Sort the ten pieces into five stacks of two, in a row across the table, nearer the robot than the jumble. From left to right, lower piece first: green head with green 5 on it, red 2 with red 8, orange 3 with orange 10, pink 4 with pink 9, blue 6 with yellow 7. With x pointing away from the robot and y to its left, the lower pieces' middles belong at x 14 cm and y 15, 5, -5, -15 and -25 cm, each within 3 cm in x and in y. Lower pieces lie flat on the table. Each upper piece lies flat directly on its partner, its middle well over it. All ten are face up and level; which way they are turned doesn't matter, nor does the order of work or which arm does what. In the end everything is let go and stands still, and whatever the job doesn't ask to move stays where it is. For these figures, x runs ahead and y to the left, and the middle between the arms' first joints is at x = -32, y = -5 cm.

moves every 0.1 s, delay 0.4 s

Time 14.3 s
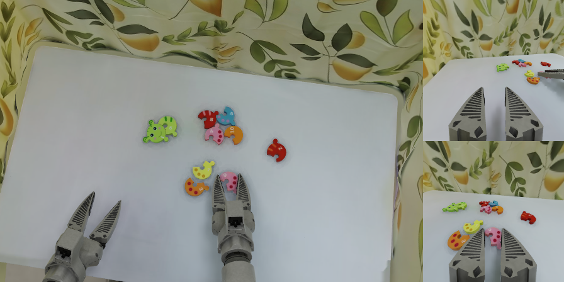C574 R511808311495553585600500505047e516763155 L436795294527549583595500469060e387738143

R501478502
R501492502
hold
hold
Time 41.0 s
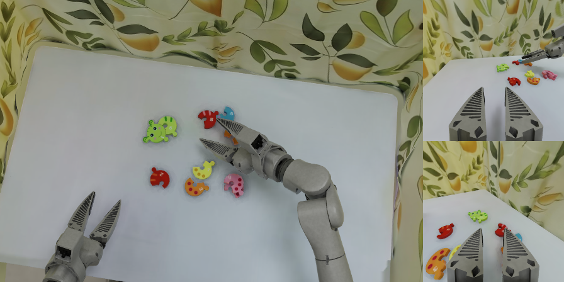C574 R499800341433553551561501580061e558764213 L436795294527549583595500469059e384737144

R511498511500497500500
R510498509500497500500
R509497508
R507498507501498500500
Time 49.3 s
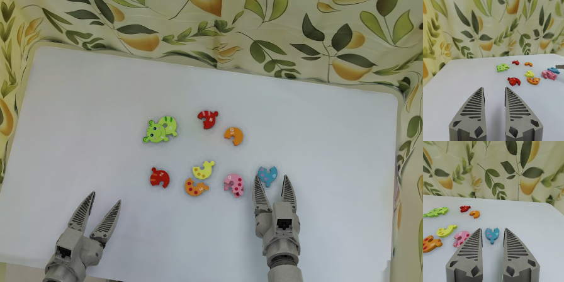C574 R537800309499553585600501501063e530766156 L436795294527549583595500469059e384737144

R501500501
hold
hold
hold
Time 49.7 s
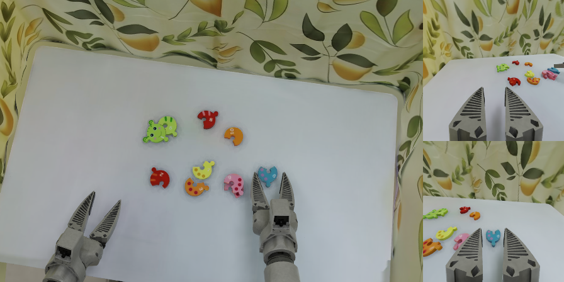C574 R536799311500553585600500500063e529766158 L436795294527549583595500469059e384737144

hold
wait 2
R500510505
R500519511
R500519511
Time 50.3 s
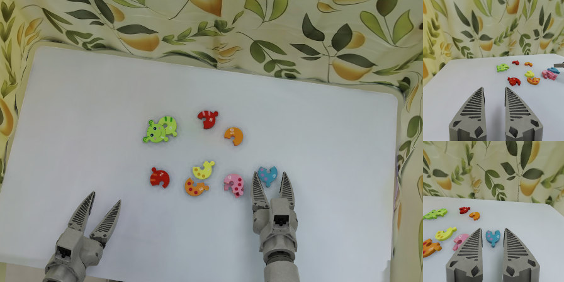C574 R536799311500553585600500500063e528767159 L436795294527549583595500469059e384737144

R500517507
R499512504
R499509503
R499504502500499500477
R499502501499499500477
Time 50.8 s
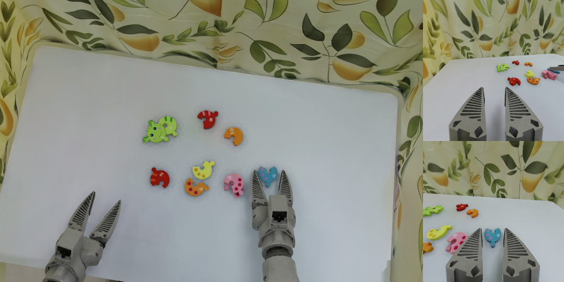C574 R537806314501554584600500499063e528767160 L436795294527549583595500469059e384737144

R500502500499500500489
R499502499500500500493
R499502499500500500493
R500502499499500500493
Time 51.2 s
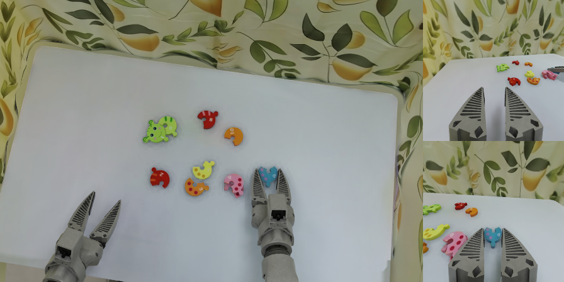C574 R536809315501553585600500499049e528767160 L436795294527549583595500469059e384737144

R500495499499499500481
R500488499
R499475501
R498467501
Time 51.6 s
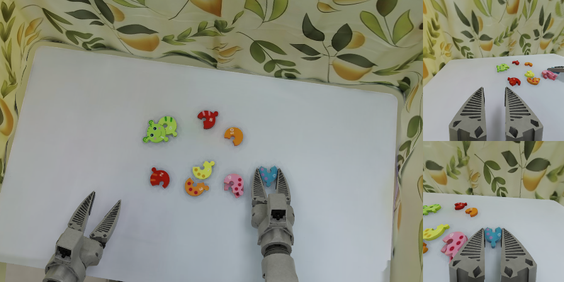C574 R536809315501553585600500499048e528767160 L436795294527549583595500469059e384737144

R499477502
R500490502
R500497501
hold
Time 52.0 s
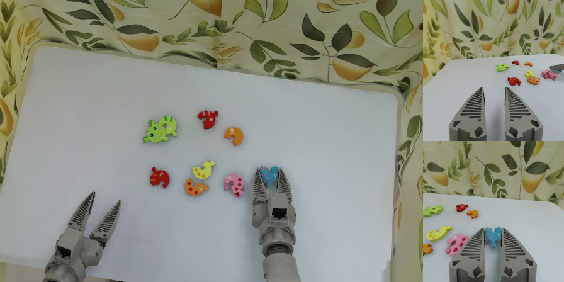C574 R536803314500554584600499500048e529768162 L436795294527549583595500469059e384737144

hold
hold
hold
hold
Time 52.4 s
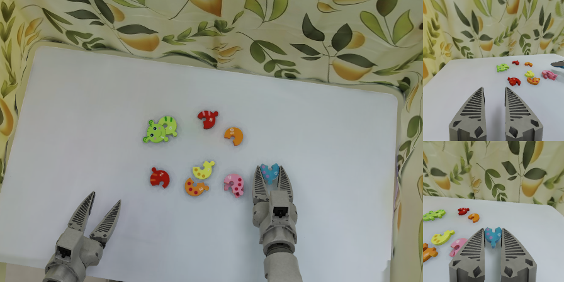C574 R536799315500554584600499500048e528768164 L436795294527549583595500469059e384737144

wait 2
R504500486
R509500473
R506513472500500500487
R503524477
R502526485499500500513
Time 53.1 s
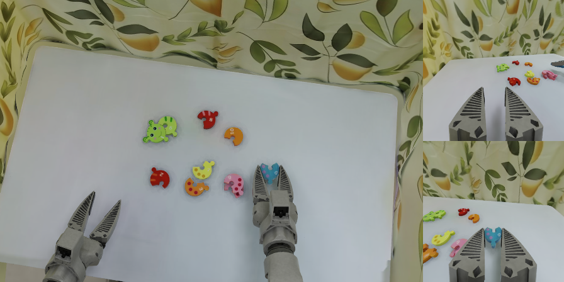C574 R537799314500554584600500500044e529768162 L436795294527549583595500469059e384737144

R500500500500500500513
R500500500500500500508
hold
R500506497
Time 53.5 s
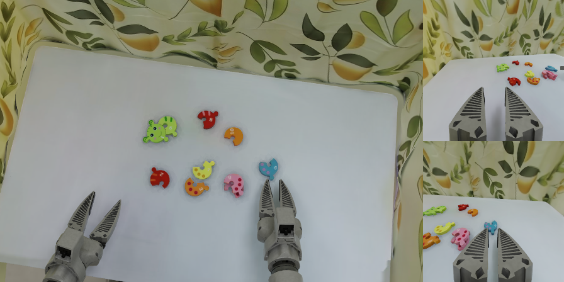C574 R539803306501553585600500499028e529764152 L436795294527549583595500469059e384737144

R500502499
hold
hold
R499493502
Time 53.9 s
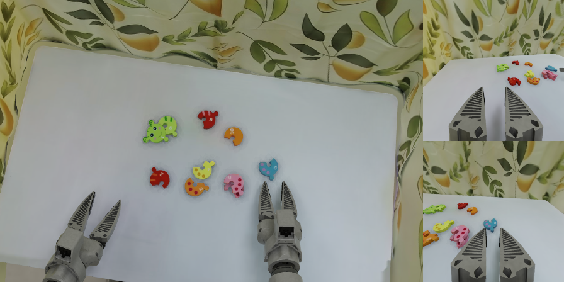C574 R539804306501553585600500499038e529764151 L436795294527549583595500469059e384737144

R498484506500502500500
R496485513500504500527
R496493516500504500527
R497497515500503500514
R498498512500503499500
R498498509
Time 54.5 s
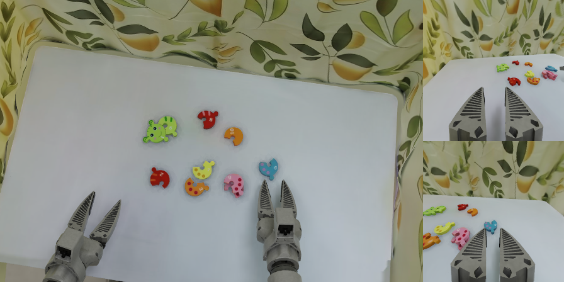C574 R539801307502554584600500497044e527764153 L436795294527549583595500469059e384737144

R499499507500502500500
R499500506
R499500506
R499500505500502500500
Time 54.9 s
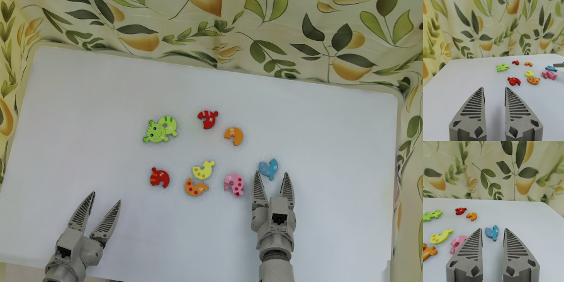C574 R537800312506554584600500493063e524766160 L436795294527549583595500469059e384737144

R499500505
R498499504
R500499503
hold
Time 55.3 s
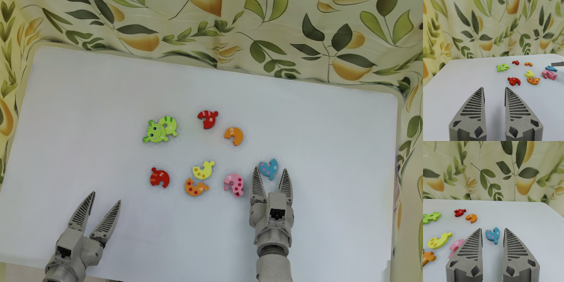C574 R537800314507554584600500491063e522767162 L436795294527549583595500469059e384737144

hold
hold
hold
R501510505
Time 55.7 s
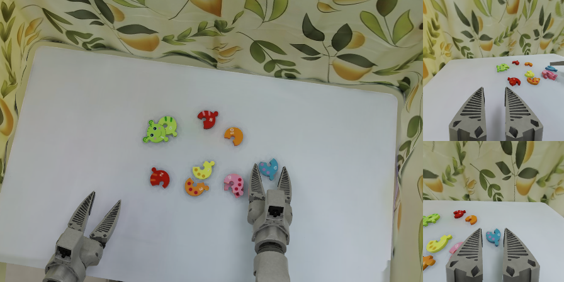C574 R536799315508554584600501490063e521767164 L436795294527549583595500469059e384737144

R501519511
R501519510
R501517507
R501513504
R501509503
R501503502500500499477
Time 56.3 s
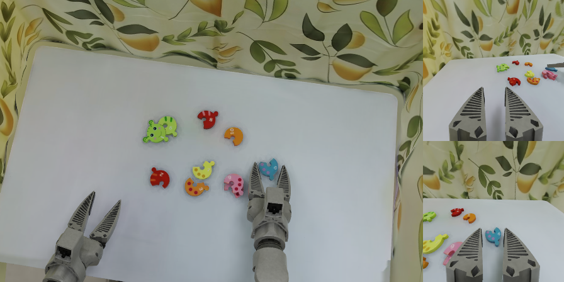C574 R537804318508554584599500490063e521768165 L436795294527549583595500469059e384737144

R501502501500500499477
R500502500500500500490
R500502499500500500494
R500502499499500500494
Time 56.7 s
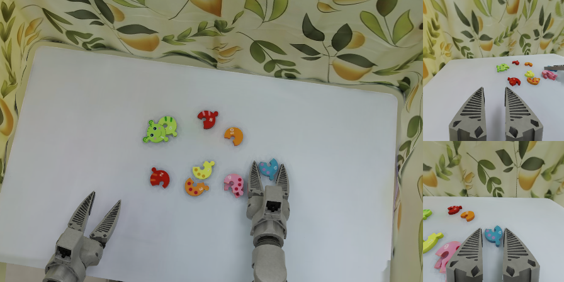C574 R537809319509554584599500490057e521768165 L436795294527549583595500469059e384737144

R500502498499500500493
R500495499500500500481
R500488499
R500475500
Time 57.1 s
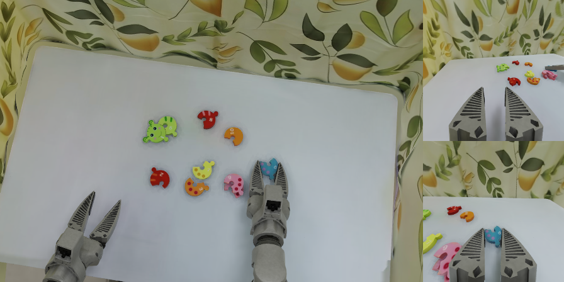C574 R537809320509553584599500490047e521768165 L436795294527549583595500469059e384737144

R500466501
R499476502
R499490502
R500497501
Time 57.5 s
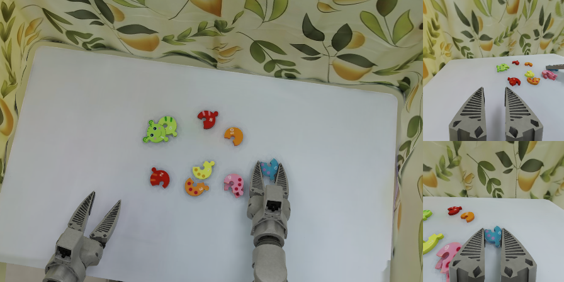C574 R537806319509554584599500490047e521768166 L436795294527549583595500469059e384737144

R500497501
R500497501
R500498501
hold
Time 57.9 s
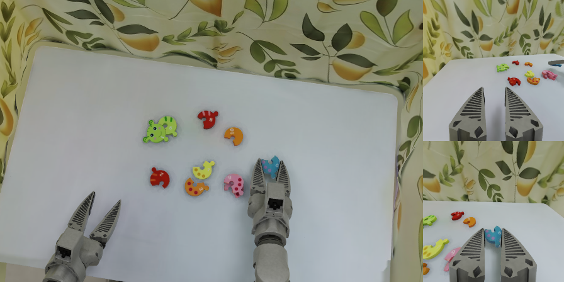C574 R537800319509554584599500490047e521768168 L436795294527549583595500469059e384737144

hold
hold
R503499485
R505499471
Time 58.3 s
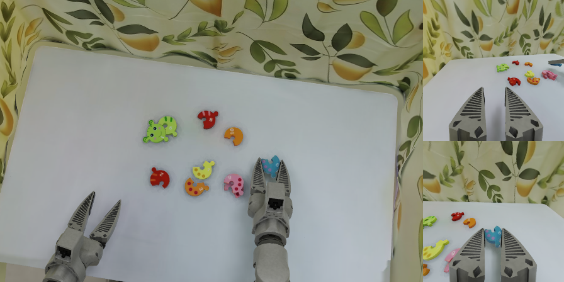C574 R537799319509554584599500490047e521768167 L436795294527549583595500469059e384737144

R504502475
R503512476
R504519473
R502517479
R500518489
R500519495
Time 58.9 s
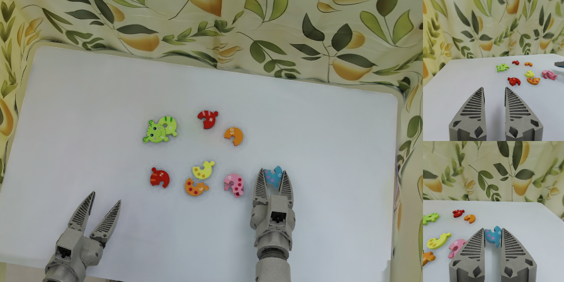C574 R539799311509553584599500489047e521766159 L436795294527549583595500469059e384737144

R500517497
R499513498
R499507499499500500514
R499504499499499500514
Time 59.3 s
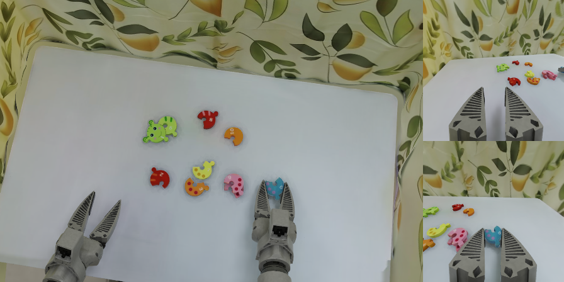C574 R540805305509553584599500489047e522763151 L436795294527549583595500469059e384737144

R500501499500499500512
hold
hold
hold
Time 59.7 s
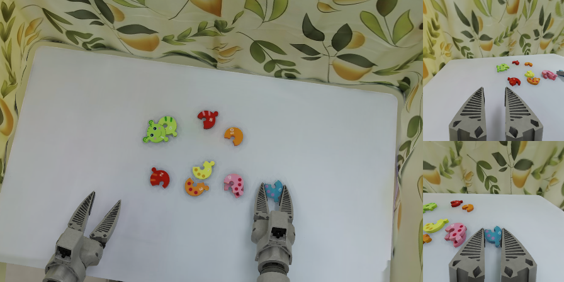C574 R539809305509554584599500489053e522762150 L436795294527549583595500469059e384737144

hold
R499493500
R499486500
R499476497
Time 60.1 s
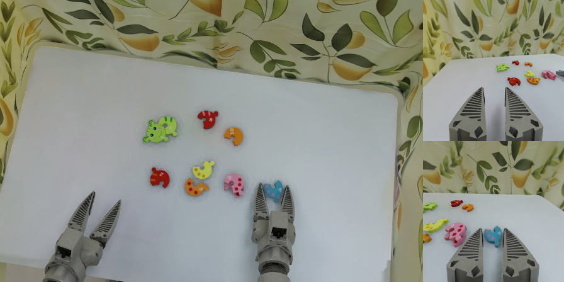C574 R540809305509554584599500490059e522762150 L436795294527549583595500469059e384737144

R499470495
R500480497
R500493500
hold
hold
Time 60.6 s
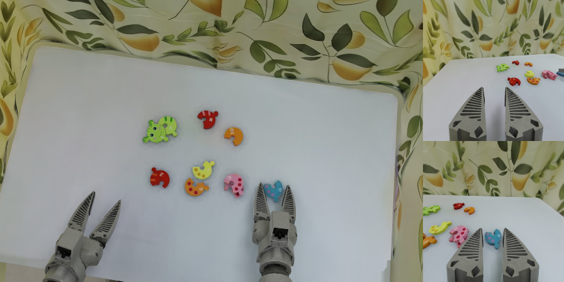C574 R539802304508554584600500490059e522762150 L436795294527549583595500469059e384737144

hold
R505497490 L514501504
R509495479501500500500 L527502509499501500500
R511496472501499500500 L533500513
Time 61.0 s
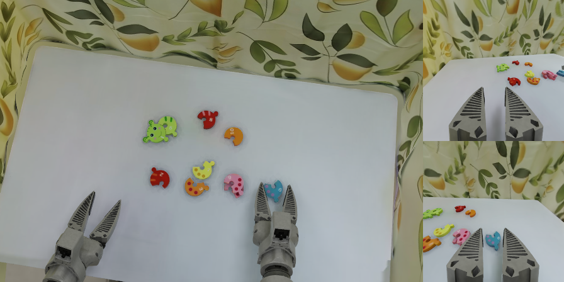C574 R539799303508554584600500490059e522762150 L436795294527549583595500469059e385738145

R511497469501498500500 L533499515
R510497471 L530499514500501501500
R509498470501498500500 L529500514
R510497470 L532500515500501501500
R510497470501498500500 L530501514
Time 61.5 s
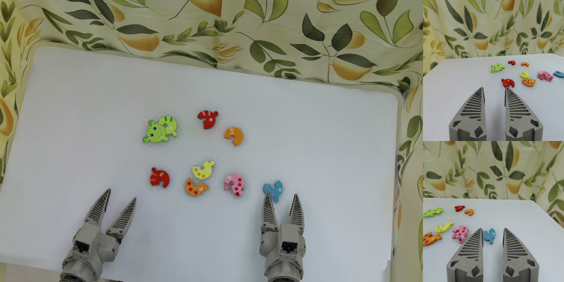C574 R544796296508552585600500490059e523757142 L447796297528550582595499469059e386745151

R510496470 L529500515500501501505
R511497469501498500500 L531501515499501501505
R510497470 L530500515
R505501481 L530499515500501500500
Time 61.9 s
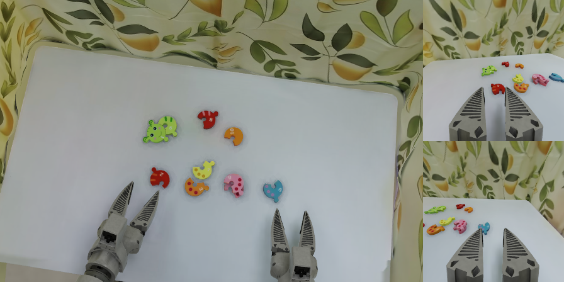C574 R548794285507550586600500492059e524746129 L460797301529551581594500467059e391755162

R501503492 L531500514
L528500514500500501500
L517500509
L514499508
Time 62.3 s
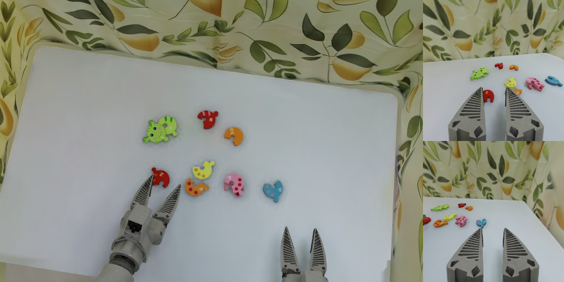C574 R553792274505549587600500494059e524735120 L473798306530553580594500465063e398764173

L515501507499501500500
L514500507
L513499505
L511500504
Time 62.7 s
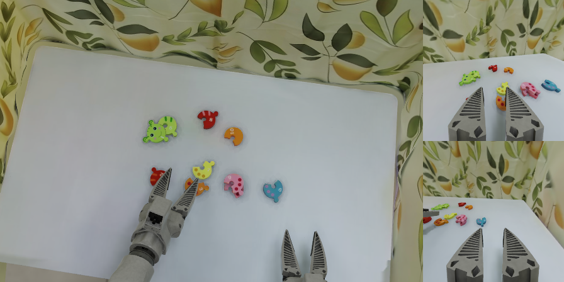C574 R553792273505549587600500495059e523734119 L483799310530553579594500465063e406768181

L507500504
Re505499498 L505500503
Re506499498 L505501502
L505501502
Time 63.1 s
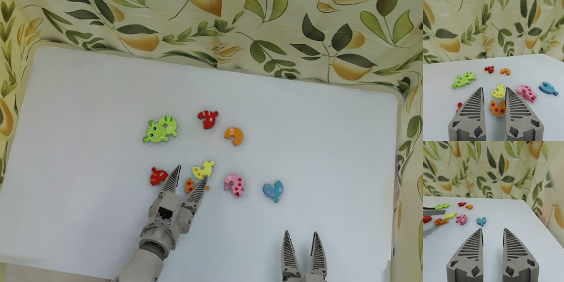C574 R553792273505549587600500495059e523734119 L489799312531554579593499464063e410770185

L505500503
L504499503
L503499502
L501499502
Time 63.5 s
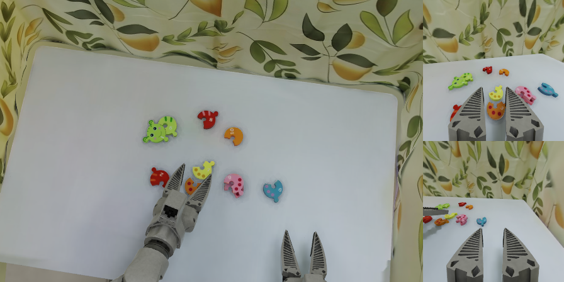C574 R553792273505549587600500495059e524733118 L491799312531554578593499464063e411770186

hold
hold
hold
hold
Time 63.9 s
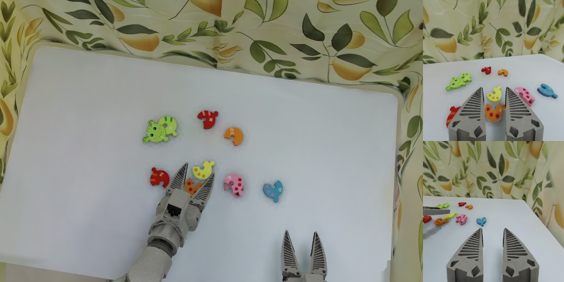C574 R553792273505549587600500495059e525733118 L493799313531554579593499464063e413771187

L502510505500500501500
L504519510
L504519509
L502517506
L501513504
L501509503
L501504502500500500478
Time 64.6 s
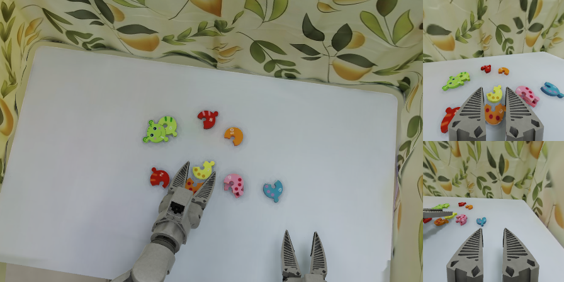C574 R553792273505549587600500495059e525733118 L494804315530554578593500464063e413771189

L500501501500500500478
L500499501500500500491
L500499501500500500494
L500499501500500499494
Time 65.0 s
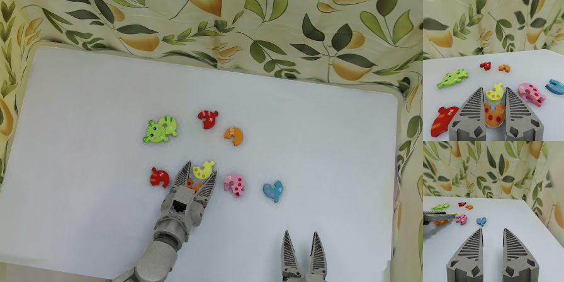C574 R553792273505549587600500495059e525733118 L494809316530554579593501464056e413771189

L500500500500500499494
L500493500500501500482
L501486499
L501475500
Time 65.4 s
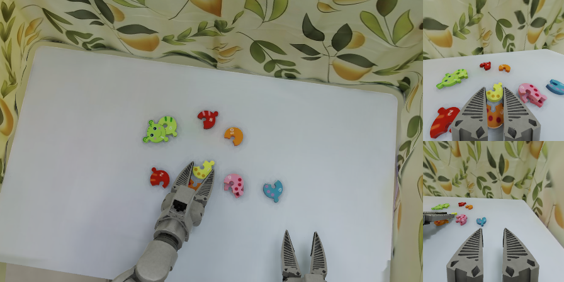C574 R553792273505549587600500495059e525733118 L494809317530554579593501464048e413771189

L502468500
L501478501
L500491501
L500499500
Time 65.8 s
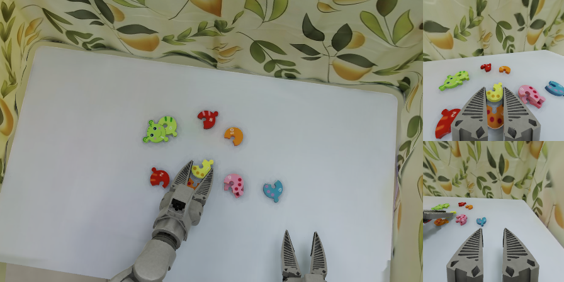C574 R553792273505549587600500495059e525733118 L494806317530554578593501463047e413771190

hold
hold
L514499496500504500490
L529499492500508500490
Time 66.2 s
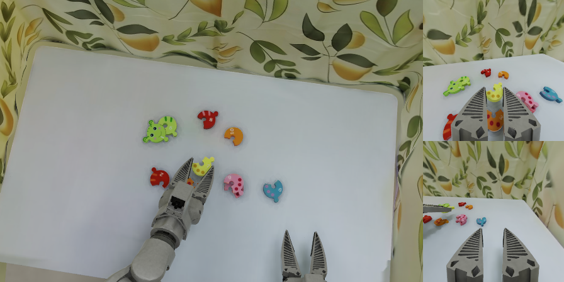C574 R553792273505549587600500495059e525733118 L494799317531554578593501463047e415771192

L536501490500510500490
L536501490500511500490
L534501490500510500490
L534500490500510500490
L536500489499511500490
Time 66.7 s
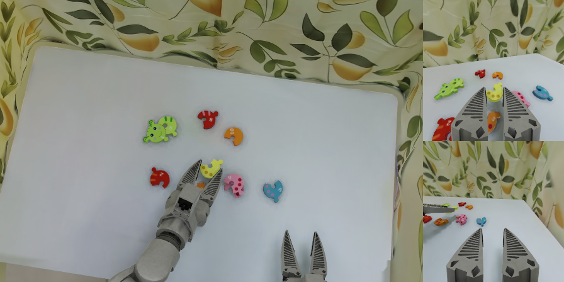C574 R553792273505549587600500495059e525733118 L501799315536554576590501457047e415772195

L534500491500510500490
L534500491500510500490
L536500490500511500490
L533500491500510500490
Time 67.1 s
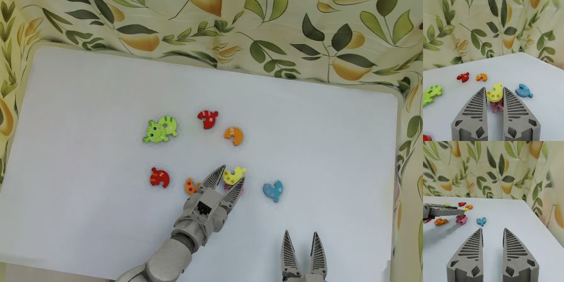C574 R553792273505549587600500495059e525733118 L516799310547554570583500444047e415772201

L531505492500509500490
L530508492500509500490
L519504496500506499490
L508506499
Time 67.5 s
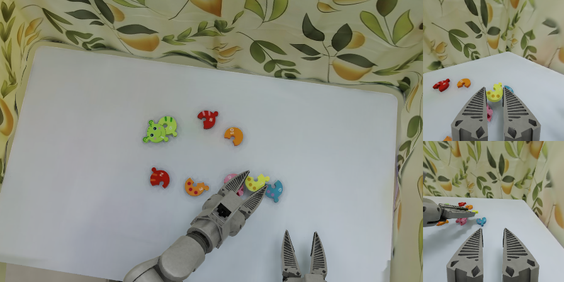C574 R553792273505549587600500495059e525733118 L530799306556554562574500433047e417771209

L506512498500502500490
L504513497
L502510499
L501505499500500500514
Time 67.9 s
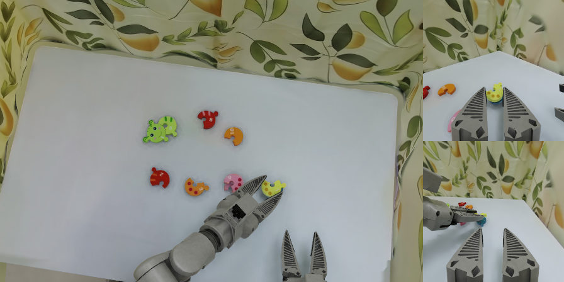C574 R553792273505549587600500495059e525733118 L539801303562554557568500426047e418771214

L501502498500500500514
L501501499500500499512
hold
hold
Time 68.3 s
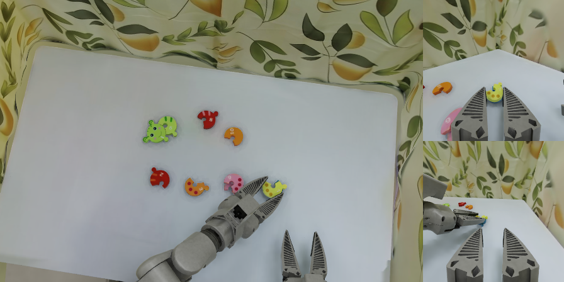C574 R553792273505549587600500495059e525733118 L540805303562555556567500425048e417770214

hold
hold
L500493500
L500485500
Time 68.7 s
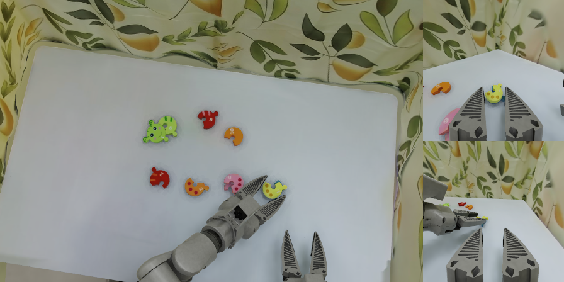C574 R553792273505549587600500495059e525733118 L540805303563554556567500425059e417771214

L498480499
L495479498
L497486498
L499494500
L500499500
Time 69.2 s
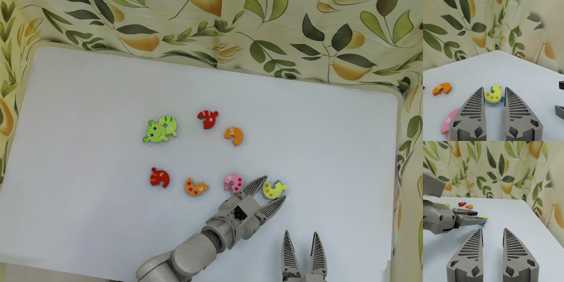C574 R553792273505549587600500495059e525733118 L540803302563554556566500425059e417771214

hold
hold
L491499513
L482500524
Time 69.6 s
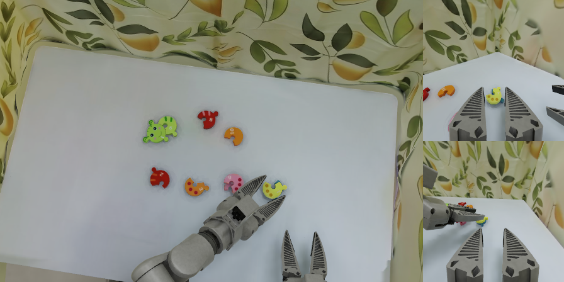C574 R553792273505549587600500495059e525733118 L539798302563554556566500425059e417770215

L485500521
L486500520501500501505
L482500525500501500505
L478500530
L486500520
L486500520
